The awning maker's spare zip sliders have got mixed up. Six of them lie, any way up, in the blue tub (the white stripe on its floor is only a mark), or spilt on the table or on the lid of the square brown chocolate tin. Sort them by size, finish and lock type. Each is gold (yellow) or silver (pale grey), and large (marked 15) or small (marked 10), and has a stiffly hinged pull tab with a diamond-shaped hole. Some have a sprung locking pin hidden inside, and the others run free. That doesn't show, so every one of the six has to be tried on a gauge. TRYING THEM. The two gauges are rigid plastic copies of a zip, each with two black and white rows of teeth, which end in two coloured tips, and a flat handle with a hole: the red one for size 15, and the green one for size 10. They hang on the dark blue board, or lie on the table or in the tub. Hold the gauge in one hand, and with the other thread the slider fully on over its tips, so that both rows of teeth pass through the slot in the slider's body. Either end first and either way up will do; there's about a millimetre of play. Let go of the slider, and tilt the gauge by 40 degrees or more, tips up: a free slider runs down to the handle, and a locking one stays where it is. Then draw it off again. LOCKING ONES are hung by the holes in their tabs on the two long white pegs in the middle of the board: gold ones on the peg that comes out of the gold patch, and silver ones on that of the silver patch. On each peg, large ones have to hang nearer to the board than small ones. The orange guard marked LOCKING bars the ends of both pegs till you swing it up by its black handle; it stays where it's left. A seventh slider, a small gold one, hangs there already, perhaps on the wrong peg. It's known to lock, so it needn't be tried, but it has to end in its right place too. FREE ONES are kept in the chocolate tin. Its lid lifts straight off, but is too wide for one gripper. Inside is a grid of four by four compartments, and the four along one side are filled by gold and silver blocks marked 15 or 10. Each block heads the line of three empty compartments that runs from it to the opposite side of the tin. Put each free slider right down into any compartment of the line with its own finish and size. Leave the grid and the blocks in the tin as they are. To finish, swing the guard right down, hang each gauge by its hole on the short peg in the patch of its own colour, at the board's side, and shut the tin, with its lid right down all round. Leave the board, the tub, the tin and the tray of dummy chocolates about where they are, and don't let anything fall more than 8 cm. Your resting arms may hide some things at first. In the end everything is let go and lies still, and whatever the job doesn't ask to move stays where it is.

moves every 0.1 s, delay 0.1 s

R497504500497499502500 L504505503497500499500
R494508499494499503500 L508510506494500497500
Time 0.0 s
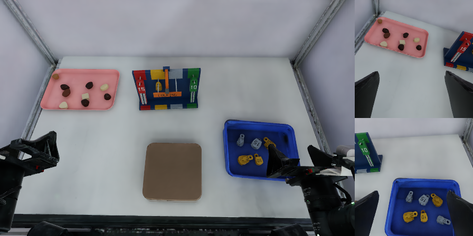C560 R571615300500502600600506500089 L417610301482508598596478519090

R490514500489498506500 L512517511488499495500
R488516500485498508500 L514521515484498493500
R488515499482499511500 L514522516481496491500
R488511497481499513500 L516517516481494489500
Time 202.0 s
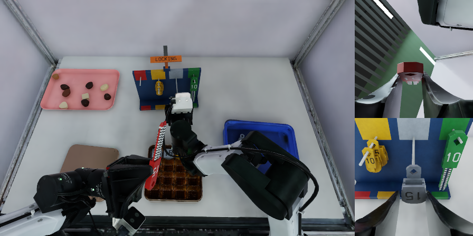C560 R502652355493501600600499507031 L493594276592464485536569563025

hold
hold
R500499501
R499499503500500501490
R499499503
R499499502
hold
R499502500
R499502500
R499502500
R499502500
R499502500
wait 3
R499501502
R499502505500501500490
R500502504
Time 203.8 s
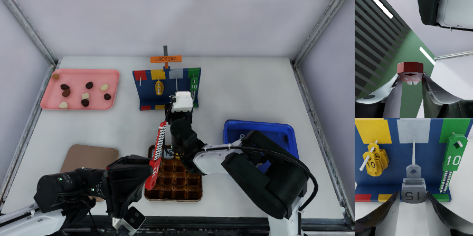C560 R502651356494500600600500506031 L493594276592464486536569563025

R501503503
hold
hold
hold
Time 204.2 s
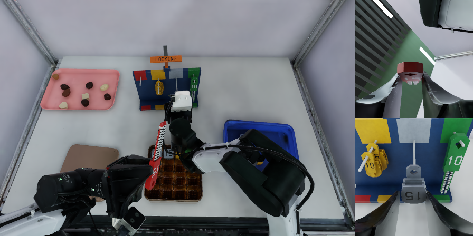C560 R502652357494500600600500506031 L493594276592464486536569563025

R501500502
R501499504500499500490
R500500506
R500501508
R499502506
R499502507
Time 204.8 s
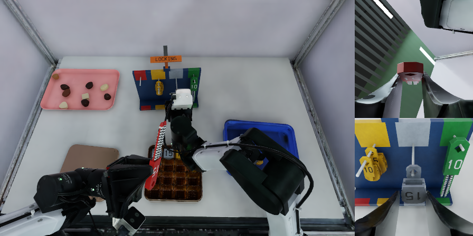C560 R502651359494499600600501506031 L493594276592464486536569563025

R499503507
R499502507
R499503508
R500503508
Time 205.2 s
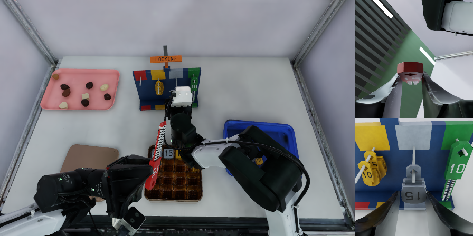C560 R501651361493499600600501507031 L493594276592464486536569563025

R500503507
R500503507
R499503508
R499503507
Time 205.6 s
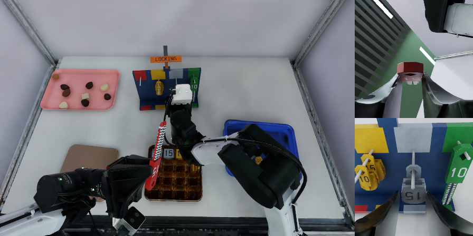C560 R501652364493499600600501507031 L493594276592464486536569563025

R499503508
R500503507
R499503507
R499503508
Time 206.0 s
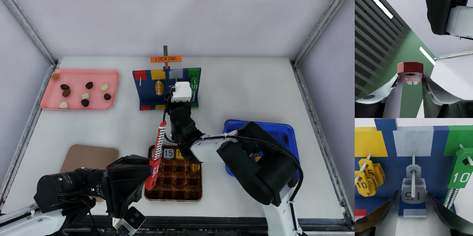C560 R501652366493499600600501507031 L493594276592464486536569563025

R500503508
R500503507
R500503507
R499503508
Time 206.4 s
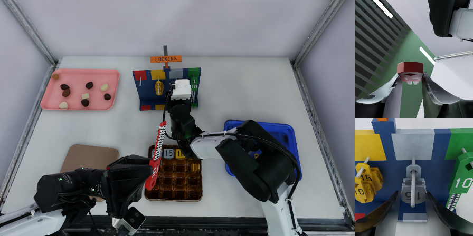C560 R501652369493499600600501507031 L493594276592464486536569563025

R499503508
R499503508
R500503508
R499503507
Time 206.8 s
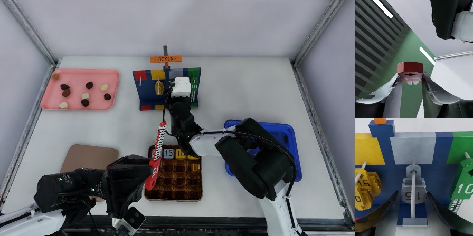C560 R501653371493499600600501507031 L493594276592464486536569563025

R499503508
R499503508
R499503507
R500503504
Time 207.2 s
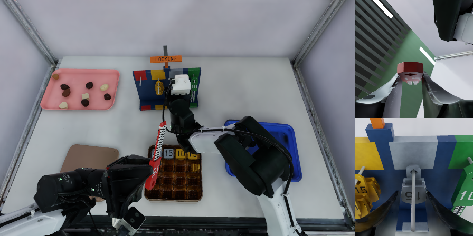C560 R501653374494499600600501506031 L493594276592464486536569563025

R500503502
R500502500
R500502500
R500502500
R500502500
hold
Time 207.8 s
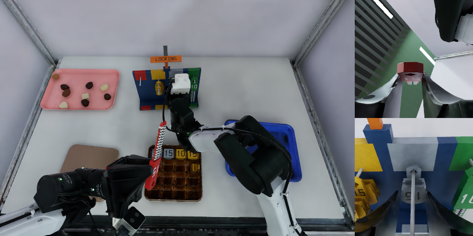C560 R501653375493500600600500507031 L493594276592464486536569563025

hold
hold
hold
hold
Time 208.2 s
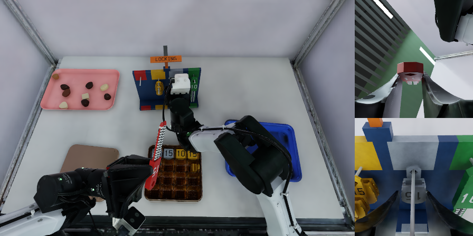C560 R501654375493500600600500507031 L493594276592464486536569563025

hold
R500500500500500500516
R500500500500500500516
R500500500500500500513
hold
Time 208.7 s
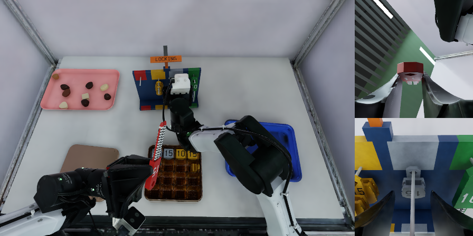C560 R501654375493500600600500507044 L493594276592464486536569563025

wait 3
R500499490
R501498480
R502497466
R504494454
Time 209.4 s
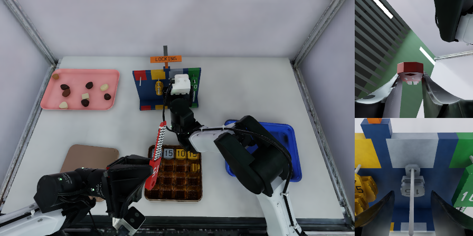C560 R501656373493502600600499507045 L493594276592464486536569563025

R501481446502500502500 L501502504498498499490
R500467446506501505500 L501504507495497499490
R504465450503502506500 L505507512490495498490
R509471454500503506500 L506506514486493496490
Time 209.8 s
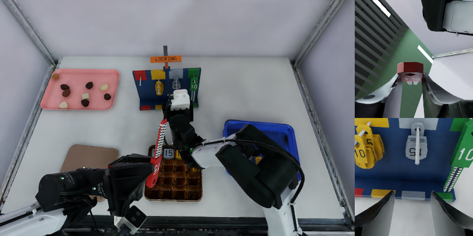C560 R501658359490506599599495510045 L494595278593464488535570562025

R521480458491504503500 L509507515481491495490
R531490459483503501500 L509507517477489494490
R540499461477503498500 L507507519476487493490
R545508462474502497500 L507509522475486494490
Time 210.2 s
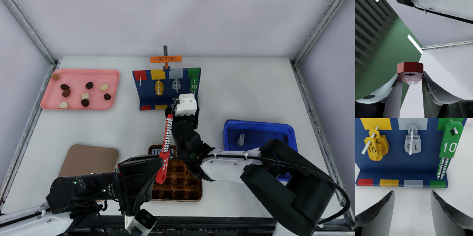C560 R505650348490511599600501509045 L498597281592460500533578553025

R538517468476501495500 L504509521479488495490
R543528469474501494500 L502507521480488495490
R544531467473500493500 L502506521481488494490
R541529468476499494500 L503504517483490494490
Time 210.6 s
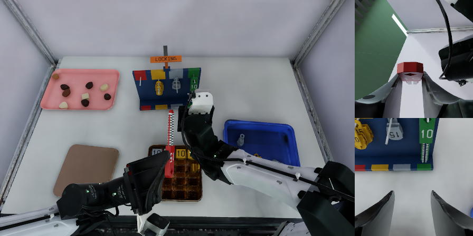C560 R515648342492529595600503508045 L500600285589459519530586542025

R543522467476499495500 L504503517482490493490
R543521466476498495500 L502502518482490492490
R539522468477498495500 L501501516484491492490
R542521467477498495500 L500503517483490491490
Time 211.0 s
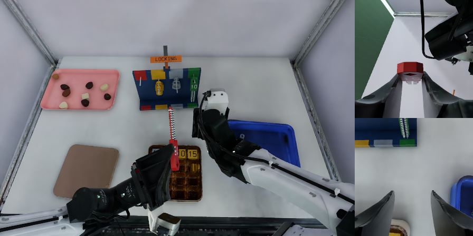C560 R526651336493548587600502507045 L503602290585460534529590531025

R542521466476498496500 L499504517483490491490
R538519468478497496500 L499502515484491491490
R540516468478497496500 L497503517484491489490
R539515468477496496500 L496504518484490489490
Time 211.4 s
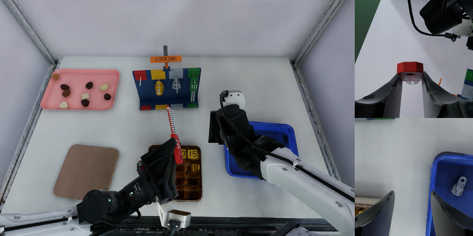C560 R539656330495565576600502505045 L503605295579463549531593521025

R534512472480495496500 L497505516485492489490
R535509473480495496495 L495504517485491488490
R535508473479494497495 L493503518485491486490
R531506475482494497500 L494503516487492487490
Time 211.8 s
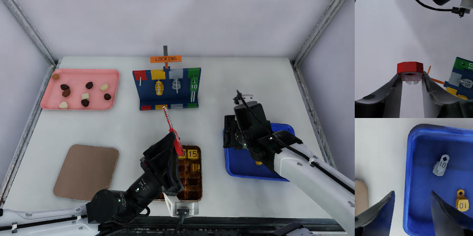C560 R550660324497579561600501504042 L503608300570466563534593512025

R534508474480494497500 L492506518486492486490
R534513472478493497500 L490508520486491484490
R529513474479493497500 L491505517488493485490
R532518474477494497500 L488507520488492483490
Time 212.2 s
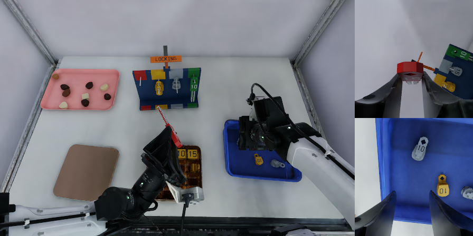C560 R562661320498588548600501503041 L501613306560470575540592504025

R531521471474492497500 L483507524487491481490
R524516476479493498500 L485503522490493482490
R523521477477494497500 L481505526489492480490
R518524477475493498500 L480508528488491479490
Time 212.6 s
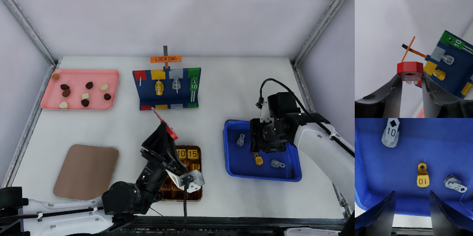C560 R571666316499596529600500503041 L497617312549474584549587499025

R513520481480493498500 L477512532486490477490
R509513483485495499500 L475515535485489476490
R503503483492495499500 L475519535484490476490
R500498487495496500500 L476521534484491476490
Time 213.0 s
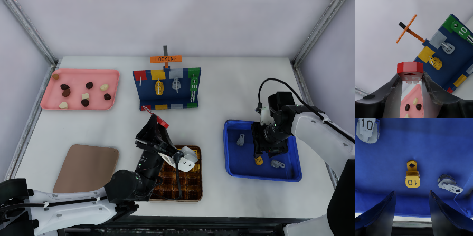C560 R575672314500599514600500506041 L490621321533478592563577496025

R500498489496496500500 L478523533483491476490
R500498490497496500500 L480523532483492476490
R500498491497497500500 L483524531483492477490
R499498494 L485525530482492477490
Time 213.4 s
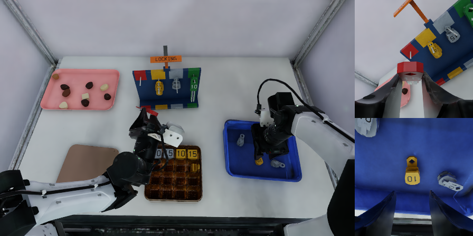C560 R575672313499599511600500508041 L481627331517488598578563494025

R499498496 L486526529482492478490
R499498498 L488527527481493478490
L488529526480492478490
R499498501 L490530524480493478490
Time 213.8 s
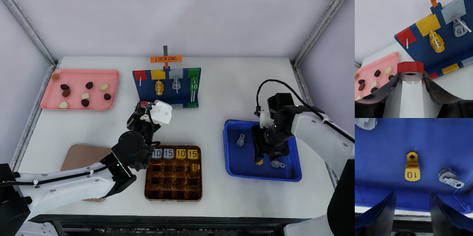C560 R575672311499600509600500509041 L476632340505501600589546495025

L491530523480492478490
L492531522479493479490
L494532521479493479490
L495532520478493478490
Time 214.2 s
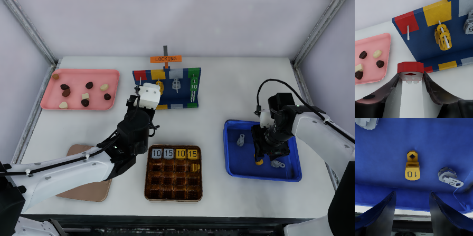C560 R575671311499599510600500509041 L472638348496517598596529499025

L496531518478493478490
L496531517478493478490
L498525516483495483490
L500520515487497487490
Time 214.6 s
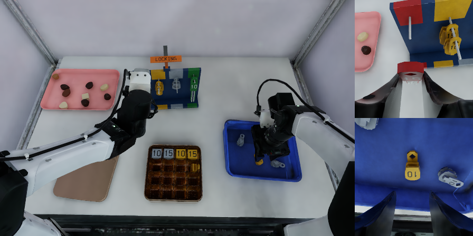C560 R575671311499599510600500509041 L469645355492536593599512505025

L502515513492499491490
L503510512494500493490
L502505511497501493490
L502502512498501494490
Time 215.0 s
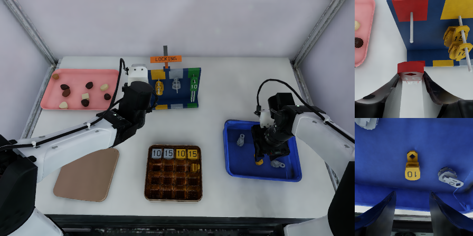C560 R575671311499599510600500509041 L468649359491544589600507507025

L502501512499501494490
L502500513499500494490
L502500512499500494490
L502500509499500495490
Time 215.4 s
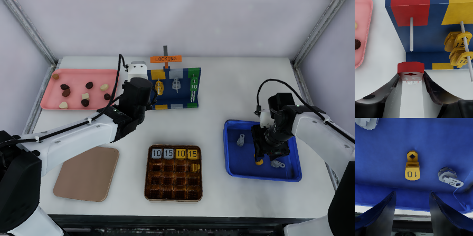C560 R575671311499599510600500509041 L468650361491546588600505507025

L502499507500501495490
L502499504500501496490
L502499504500501496490
L501498504500500496490
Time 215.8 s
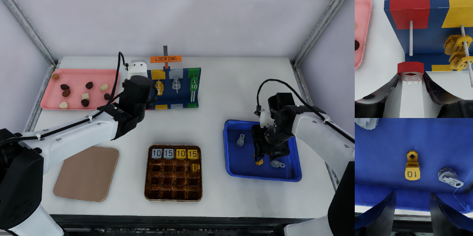C560 R575671311499599510600500509041 L468650362492547588600505507025

L501498504500500496490
L501498504501500496490
L501499503501500497490
L502500501
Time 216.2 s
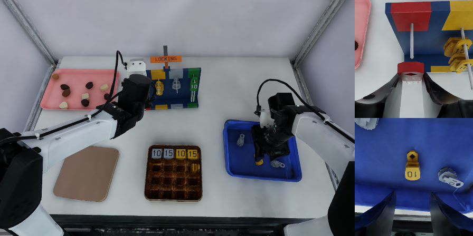C560 R575671311499599510600500509041 L468650363493547588600502507025

L502500501
hold
hold
L501498501
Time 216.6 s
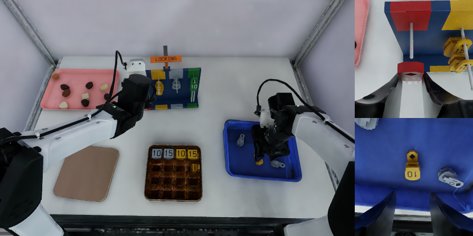C560 R575671311499599510600500509041 L469650363493547588600501507025

L501498501
hold
hold
hold
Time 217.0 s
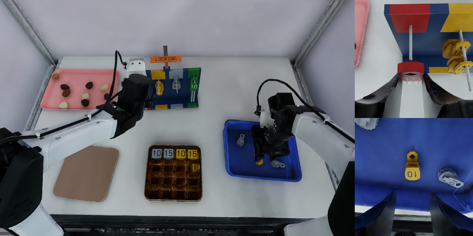C560 R575671311499599510600500509041 L469650364494546588600501507025

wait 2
L499501501
L499501502
L500501502
L499500502
L500498502
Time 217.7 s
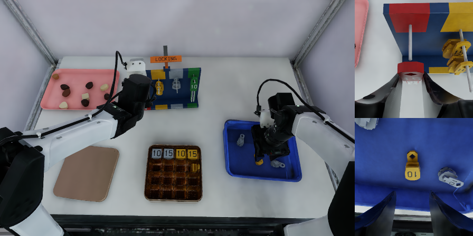C560 R575671311499599510600500509041 L469651364493547588600501507025

L499497502
L499497502
L500497502
L499497502
L499498502
hold
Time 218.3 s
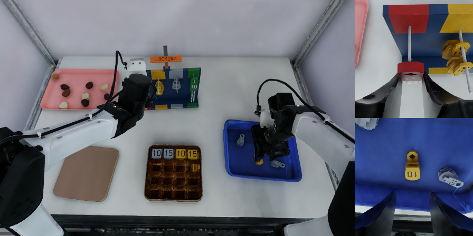C560 R575671311499599510600500509041 L469650364494546588600500507025

hold
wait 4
L500500502
L500500505
L500500504
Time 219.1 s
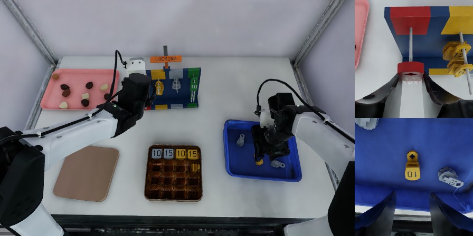C560 R575671311499599510600500509041 L469650365493546588600500507025

L499501502
hold
hold
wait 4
L500501501
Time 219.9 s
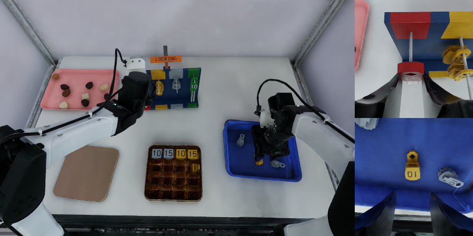C560 R575671311499599510600500509041 L469650366493546589600500507025

L500501503
L499501504
L500501506
L500501507
L501501509
L500500507
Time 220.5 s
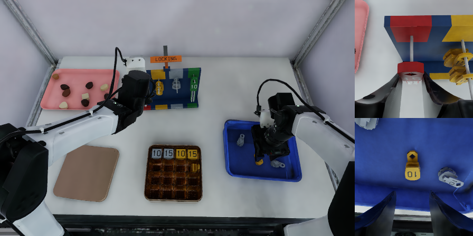C560 R575671311499599510600500509041 L468650367493546588600500507025

L500501508
L500501508
L501500508
L501501508
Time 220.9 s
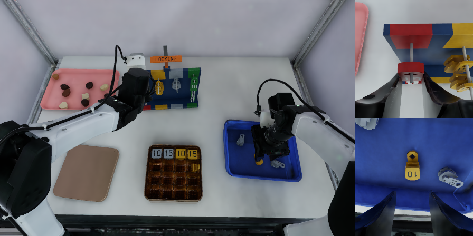C560 R575671311499599510600500509041 L468650370493546589600500507025

L500501508
L500501507
L500501504
hold
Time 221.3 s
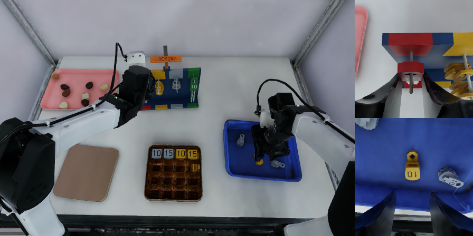C560 R575671311499599510600500509041 L468651372493546589600500507025

hold
hold
hold
hold
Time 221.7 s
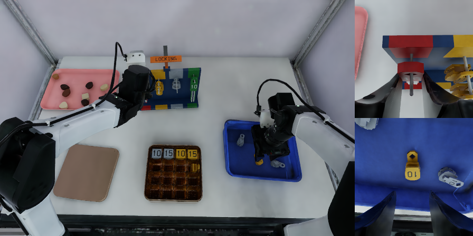C560 R575671311499599510600500509041 L468650373493546589600500507025

L500502499
L500502499
L500501499499500500516
L501500500500500500516
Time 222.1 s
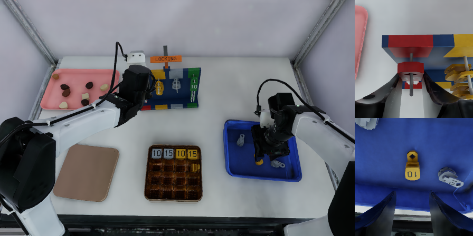C560 R575671311499599510600500509041 L468651372493546588600501507025

L501500500500500500515
hold
hold
hold
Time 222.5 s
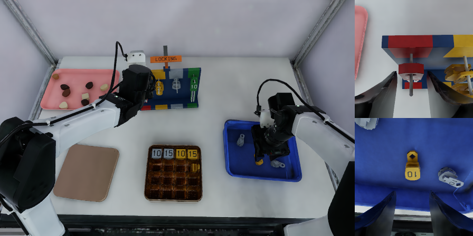C560 R575671311499599510600500509041 L468651373493546588600501507040

hold
L501499490
L501499481
L502497467
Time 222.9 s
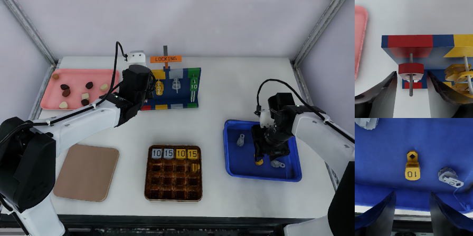C560 R575671311499599510600500509041 L468651372493547588600501507040

L500495455
L512486453502499498500
L522481458504498497500
L520485468504497497500
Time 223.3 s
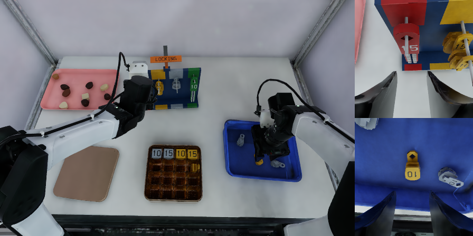C560 R575671311499599510600500509041 L471652362495548588600502504040

L524495474501496498500
L525501480500496499500
L531500484500495499500
L523498491501495499500
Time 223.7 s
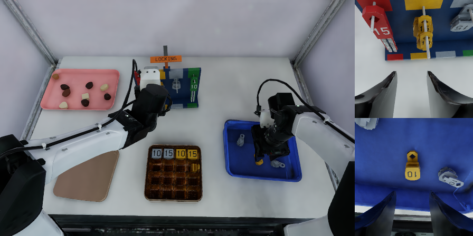C560 R575671311499599510600500509041 L481649355497546589600501503040

R500505500 L528500495501496500500
R499510501501500500500 L529502496500496500500
R499515501 L537501500501495500500
R499513504 L526501499500495500500
